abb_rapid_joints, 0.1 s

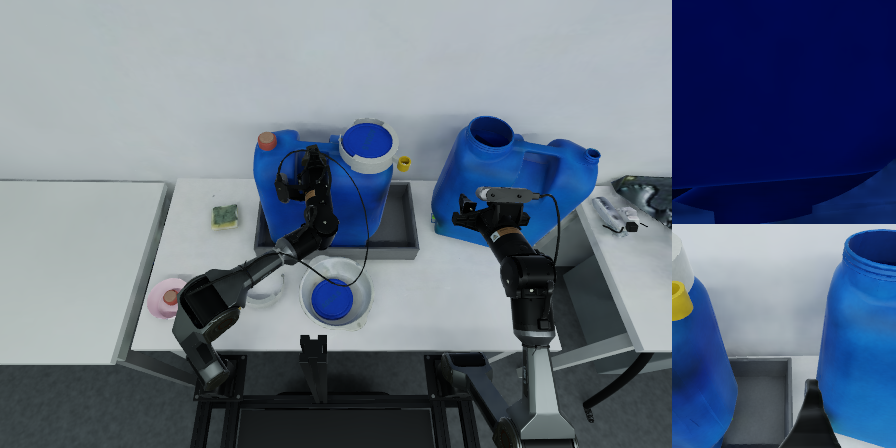R joints 1 52 -69 0 45 0, 287 -287 395, 91 3 -42, 2 -100 -3, 54. L joints -50 101 -86 -83 -57 -14, 444 66 365, 99 14 -2, 2 0 100, 16. Camera -129 21 996, 51 -2 -86, 0 -100 2
T_ROB_R: MoveAbsJ [0.9,51.9,-68.9,-0.2,44.8,-0.2], vmax, fine, tool0;
T_ROB_R: g_MoveTo 53.7;
T_ROB_L: MoveAbsJ [-50.0,100.6,-85.7,-83.1,-57.3,-13.7], vmax, fine, tool0;
T_ROB_L: g_MoveTo 16.1;

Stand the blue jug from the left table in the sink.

T_ROB_R: g_MoveTo 54.1;
T_ROB_L: MoveAbsJ [-50.1,100.2,-85.0,-82.8,-60.4,-14.4], vmax, fine, tool0;
T_ROB_L: g_MoveTo 54.1;
